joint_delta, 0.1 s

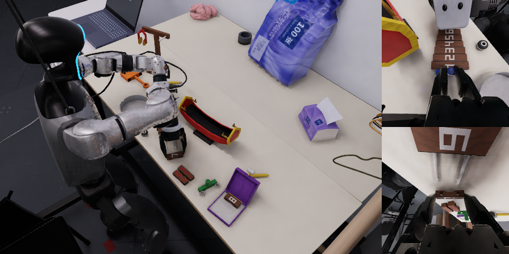R joints -94 -12 101 20 62 85 35, 247 -84 18, -11 -38 -92, 97 -24 -2, 53. L joints -57 42 -53 41 -20 -15 -84, 296 89 32, -22 -65 -73, -95 31 0, 14. Camera -8 -657 851, 32 58 -75, 88 -48 0

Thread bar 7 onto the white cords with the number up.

R503495507503504495493516 L500500500500500500500486
